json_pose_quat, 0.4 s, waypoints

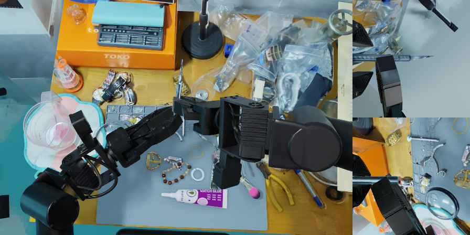R 425 2 211, 44 53 -72, -30 85 44, 12. L 400 16 186, 58 -81 2, -61 -41 68, 37. Camera 162 -4 987, 28 2 -96, 6 -100 0
{"right": {"position": [0.425, 0.002, 0.211], "rotation": [0.264, -0.088, 0.924, 0.263], "gripper": 0.012}, "left": {"position": [0.400, 0.016, 0.186], "rotation": [0.537, 0.695, -0.073, 0.473], "gripper": 0.037}}

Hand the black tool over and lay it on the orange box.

{"right": {"position": [0.426, 0.002, 0.212], "rotation": [0.265, -0.087, 0.924, 0.262], "gripper": 0.000}, "left": {"position": [0.401, 0.011, 0.182], "rotation": [0.535, 0.698, -0.078, 0.470], "gripper": 0.036}}
